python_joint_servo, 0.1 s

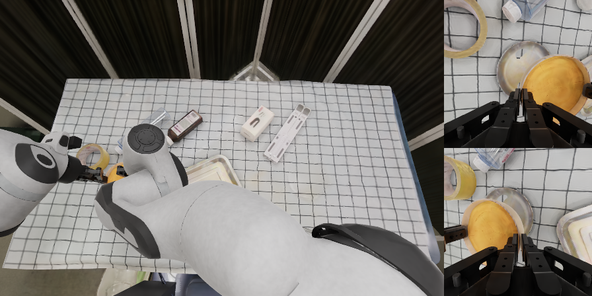R joints 36 26 14 -117 18 155 -16, 414 258 125, -1 33 -94, 6 -94 -33, 5. L joints 9 4 15 -145 -30 139 0, 406 380 114, 3 -32 -95, 6 -94 32, 4. Camera 235 3 863, 37 0 -93, 4 -100 1
right.servo_j([0.624, 0.453, 0.241, -2.038, 0.306, 2.708, -0.284])
right.gripper.move(0.005)
left.servo_j([0.152, 0.071, 0.270, -2.538, -0.517, 2.428, -0.006])
left.gripper.move(0.004)

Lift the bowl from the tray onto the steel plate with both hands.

right.servo_j([0.667, 0.558, 0.204, -1.955, 0.268, 2.716, -0.228])
right.gripper.move(0.000)
left.servo_j([0.161, 0.182, 0.265, -2.465, -0.537, 2.444, 0.053])
left.gripper.move(0.000)
